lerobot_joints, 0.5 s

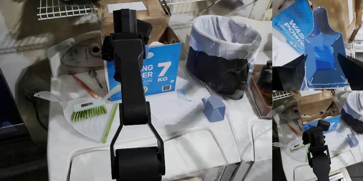R joints -7 76 76 -32 12 -68, 393 -84 276, 80 -30 -52, 38 -41 83, 52. Camera -249 49 681, 74 -15 -65, -20 -98 0
{"j1.pos": -6.7, "j2.pos": 75.7, "j3.pos": 75.8, "j4.pos": -32.2, "j5.pos": 12.0, "j6.pos": -68.3, "grip.pos": 60}

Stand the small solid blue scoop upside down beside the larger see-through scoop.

{"j1.pos": -20.1, "j2.pos": 75.9, "j3.pos": 47.7, "j4.pos": 6.8, "j5.pos": 17.2, "j6.pos": -124.3, "grip.pos": 55}
